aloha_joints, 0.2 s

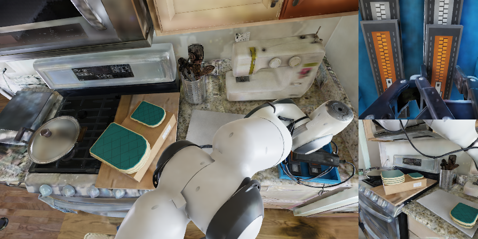R joints -35 50 -18 -82 24 133 -53, 497 -551 32, 10 -1 -100, 14 99 0, 41. Camera 142 -205 847, 53 16 -83, 7 -99 -15
[-0.611, 0.880, -0.307, -1.436, 0.416, 2.330, -0.933, 0.47]

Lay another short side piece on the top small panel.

[-0.609, 0.873, -0.310, -1.441, 0.416, 2.328, -0.930, 0.25]
